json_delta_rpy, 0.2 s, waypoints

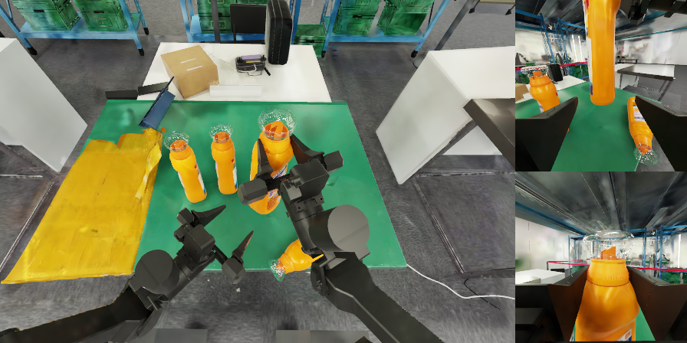R 351 -72 450, 87 39 31, 40 -91 0, 51. L 270 2 264, 74 -68 -5, -68 -74 -2, 86. Camera 68 -34 762, 57 -2 -82, 1 -100 3

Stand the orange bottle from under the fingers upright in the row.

{"right": {"position": {"x": 0.0, "y": 0.1, "z": -0.1}, "grip": 0.12}, "left": {"position": {"x": 15.4, "y": -13.2, "z": 7.6}, "rotation": {"roll": -0.1, "pitch": 0.0, "yaw": 0.3}}}
